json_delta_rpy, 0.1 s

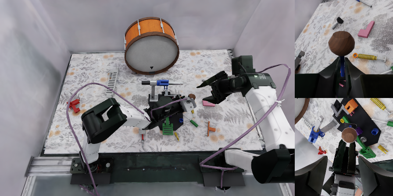R 274 -216 223, 45 34 -83, -70 -44 -56, 56. L 292 -158 126, 52 -84 -15, -79 -40 -46, 8. Camera -126 23 853, 51 2 -86, 0 -100 -2

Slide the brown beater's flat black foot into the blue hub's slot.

{"right": {"position": {"x": 0.4, "y": 0.1, "z": -1.4}, "rotation": {"roll": -0.4, "pitch": 0.8, "yaw": -0.8}}, "left": {"position": {"x": -0.6, "y": -2.7, "z": -0.3}, "rotation": {"roll": -0.1, "pitch": -0.4, "yaw": -0.3}, "grip": 0.00}}
